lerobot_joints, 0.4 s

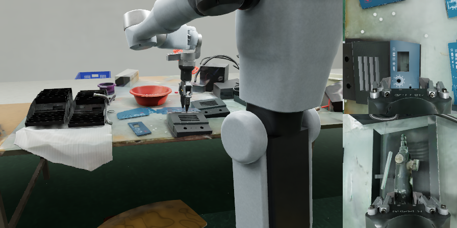R joints 41 31 -133 71 127 -30 -22, 478 -484 33, 27 32 -91, -14 -92 -36, 38. L joints -3 -80 56 -64 -166 -41 -86, 506 -20 61, -5 8 -100, 96 -27 -7, 60. Camera -522 625 449, 82 -46 -32, -49 -87 0
{"right_j1.pos": 40.6, "right_j2.pos": 30.8, "right_j3.pos": -132.6, "right_j4.pos": 70.6, "right_j5.pos": 127.2, "right_j6.pos": -30.5, "right_j7.pos": -21.9, "right_grip.pos": 37, "left_j1.pos": -3.0, "left_j2.pos": -80.0, "left_j3.pos": 56.3, "left_j4.pos": -64.2, "left_j5.pos": -165.8, "left_j6.pos": -41.3, "left_j7.pos": -86.4, "left_grip.pos": 59}

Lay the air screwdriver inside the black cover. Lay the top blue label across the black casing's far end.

{"right_j1.pos": 39.7, "right_j2.pos": 33.6, "right_j3.pos": -135.9, "right_j4.pos": 69.7, "right_j5.pos": 130.1, "right_j6.pos": -28.0, "right_j7.pos": -23.8, "right_grip.pos": 0, "left_j1.pos": -1.5, "left_j2.pos": -80.7, "left_j3.pos": 54.1, "left_j4.pos": -62.7, "left_j5.pos": -163.0, "left_j6.pos": -40.3, "left_j7.pos": -87.4, "left_grip.pos": 54}
